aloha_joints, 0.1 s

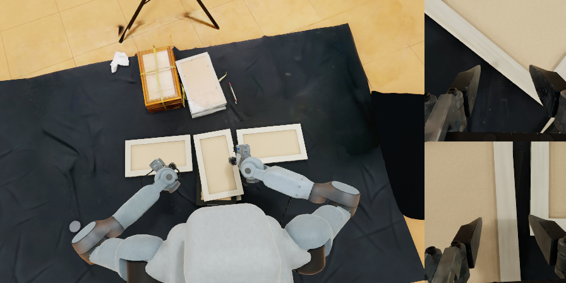R joints -37 47 -40 101 93 -22 52, 410 -118 126, 40 13 -91, 8 -99 -10, 51. L joints 52 -44 22 -102 -107 -4 -65, 386 241 113, 35 11 -93, 61 -78 13, 51. Camera 71 17 1495, 31 -2 -95, -10 -99 -2
[0.900, -0.760, 0.385, -1.782, -1.870, -0.066, -1.131, 0.50, -0.638, 0.829, -0.700, 1.770, 1.627, -0.382, 0.901, 0.50]

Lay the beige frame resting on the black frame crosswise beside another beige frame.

[0.881, -0.701, 0.455, -1.842, -1.793, 0.079, -1.040, 0.51, -0.639, 0.829, -0.700, 1.770, 1.627, -0.382, 0.903, 0.51]
